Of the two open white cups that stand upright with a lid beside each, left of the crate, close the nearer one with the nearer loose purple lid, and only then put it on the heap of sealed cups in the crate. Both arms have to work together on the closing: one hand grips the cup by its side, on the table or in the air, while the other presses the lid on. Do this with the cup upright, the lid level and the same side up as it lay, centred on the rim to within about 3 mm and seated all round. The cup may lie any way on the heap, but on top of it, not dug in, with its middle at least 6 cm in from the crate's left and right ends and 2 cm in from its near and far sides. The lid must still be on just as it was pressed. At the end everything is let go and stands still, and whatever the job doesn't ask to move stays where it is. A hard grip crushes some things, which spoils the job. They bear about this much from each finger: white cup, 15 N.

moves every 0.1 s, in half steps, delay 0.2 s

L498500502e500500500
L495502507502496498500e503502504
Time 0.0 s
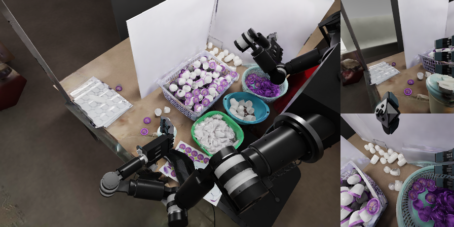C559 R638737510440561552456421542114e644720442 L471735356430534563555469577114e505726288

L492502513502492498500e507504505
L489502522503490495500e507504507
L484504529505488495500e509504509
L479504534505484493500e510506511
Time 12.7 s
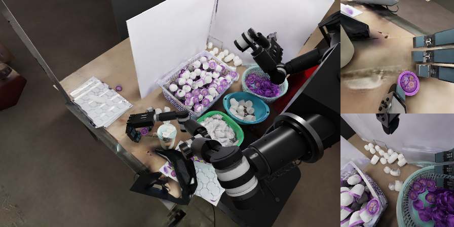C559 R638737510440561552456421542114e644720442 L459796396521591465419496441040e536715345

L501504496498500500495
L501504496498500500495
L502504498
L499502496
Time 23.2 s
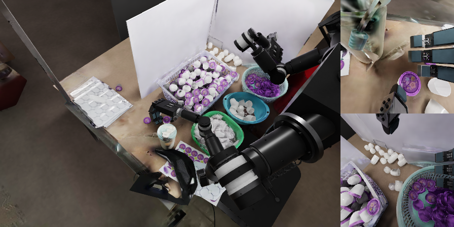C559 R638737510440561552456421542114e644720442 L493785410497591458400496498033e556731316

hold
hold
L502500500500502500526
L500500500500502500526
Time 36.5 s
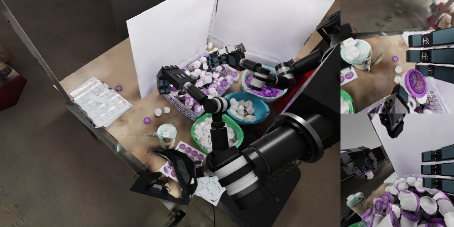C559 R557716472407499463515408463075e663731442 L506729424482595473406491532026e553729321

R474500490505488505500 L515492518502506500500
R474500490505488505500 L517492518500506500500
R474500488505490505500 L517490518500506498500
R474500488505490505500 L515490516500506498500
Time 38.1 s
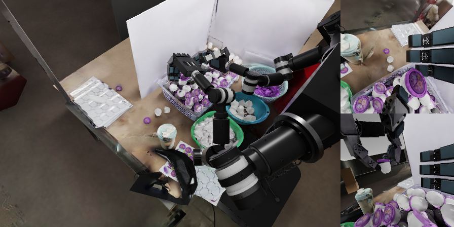C559 R536716462423493436542419459070e662732454 L518722438478595477412491547026e551724331

R483500493503492504500 L512494510e485496506
R485500494503494504500 L505496505e484498504
R485498492503494504500
R487500494505494503500
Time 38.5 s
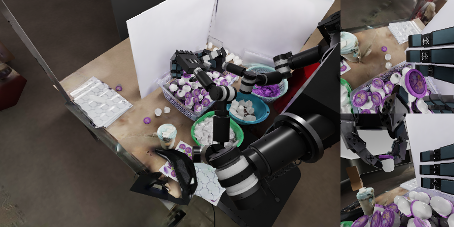C559 R532716460428492431547421460070e661731457 L521721440478595478413492549026e550723333

R489500496502496502500
R489500496502496502500
R489498496
R491498495502496502500
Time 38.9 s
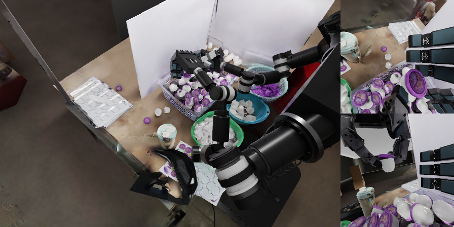C559 R529716459430492429549423460070e660731458 L521721440478595478413492549026e550723333

R491500495
R491500495502496502500
R493500497
R496500499500498502500
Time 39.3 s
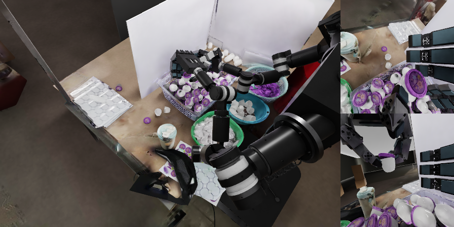C559 R528716458432493427551424460070e660730459 L521721440478595478413492549026e550723333

R496500499
R496498499502498502500
R495498497
R495500497500498502500
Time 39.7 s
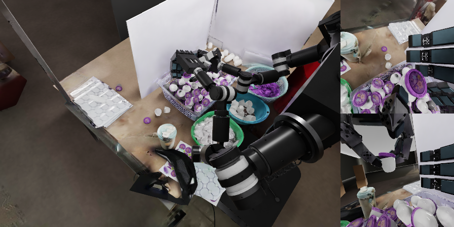C559 R527716458433492426552425460070e659730460 L521721440478595478413492549026e550723333

R496500499500496502500 Le490500500
R496500499 Le490500500
R496500499
R495500497
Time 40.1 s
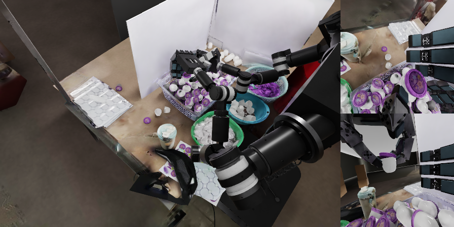C559 R526716458434492425554425461070e659730460 L521721440478595478413492549026e549723333

R495500497502498500500
R494498499
R494498499500498502500
hold
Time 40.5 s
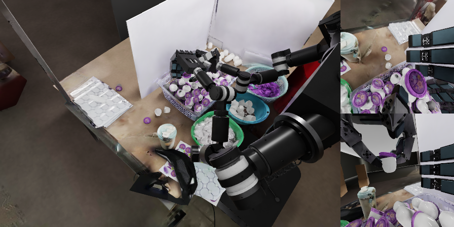C559 R525716457435492424555426461070e658730461 L521721440478595477413492549026e549723333

hold
hold
hold
hold
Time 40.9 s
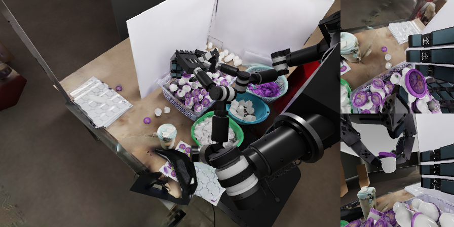C559 R524716457436492424555426461070e658729460 L521721440478595477413492549026e549723333

R494502489
R489506479
R488506474
R488504476
R486504476
R482504478
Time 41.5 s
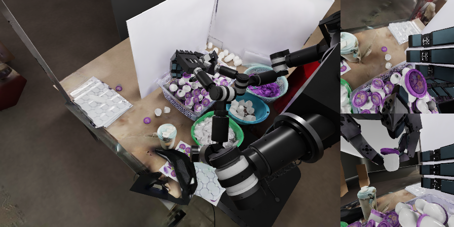C559 R522717453436492424555426461070e656729458 L521721440478595477413492549026e549723333

R482504478
R485506480
R487508484
R490508487e496500476
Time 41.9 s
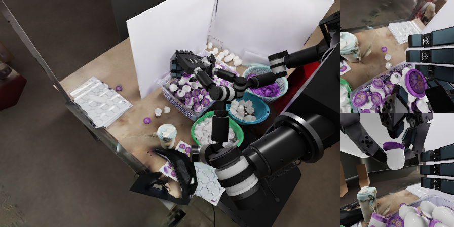C559 R519718449436492424555426461070e653728454 L521721440478595477413492549026e549723333

R490510489e498500476
R492512489
R495508491
R497510494
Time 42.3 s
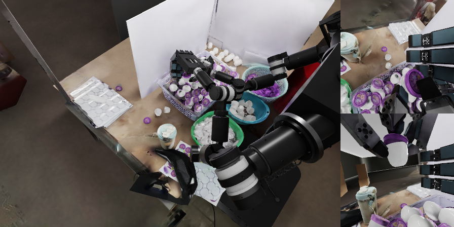C559 R517720447435492424555426461070e651727451 L521721440478595477413492549026e549723333

R500512498
R500508500
R500506500
R500508500
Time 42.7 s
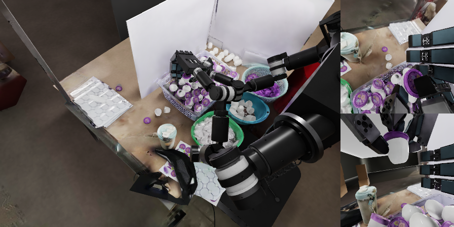C559 R516722446435491424555426461070e651727450 L520721440478595477413492549026e549723333

R500510498
R500510498
R500508500e506502489
R500504500e506502489
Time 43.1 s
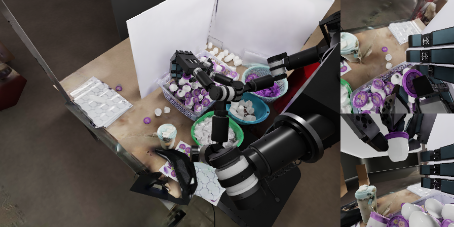C559 R516723446436491424556426461070e651727450 L520721440478595477413492549026e548723333

hold
hold
hold
R500496500
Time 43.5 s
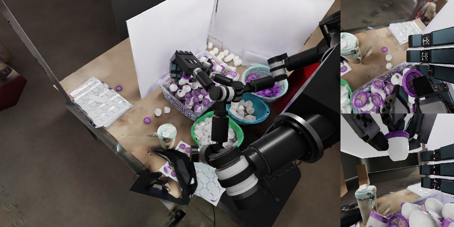C559 R516723446436491424556426461070e652727449 L520722440478595476413492549026e548724333

R500490500
R500484502
R503480504
R503488504
R500496502
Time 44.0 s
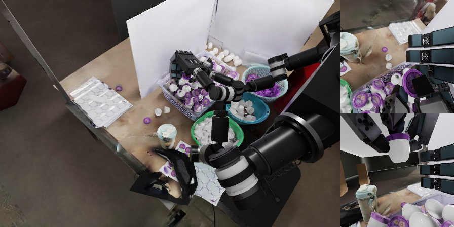C559 R516721446436493424555426461070e652727449 L520721440478595477413492549026e548724333

hold
hold
R507498509
R517496518
R520496523
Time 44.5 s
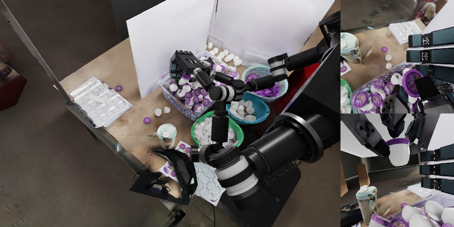C559 R517720447436492424555426461070e653728450 L520721440478595477413492549026e548724333

R518496524
R513498516
R512498514
R517496518
